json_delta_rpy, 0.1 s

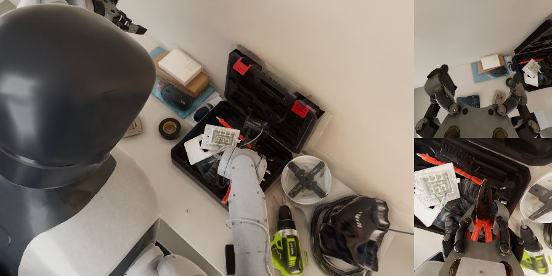R 438 -102 80, 46 14 -88, 33 -94 2, 32. L 457 361 337, 78 -18 -60, -24 -97 -2, 121. Camera -3 -321 1211, 33 29 -90, 67 -74 0

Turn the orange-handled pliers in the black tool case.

{"right": {"position": {"x": -0.1, "y": 1.9, "z": 0.1}, "rotation": {"roll": 0.4, "pitch": -0.2, "yaw": 1.8}, "grip": 0.00}}
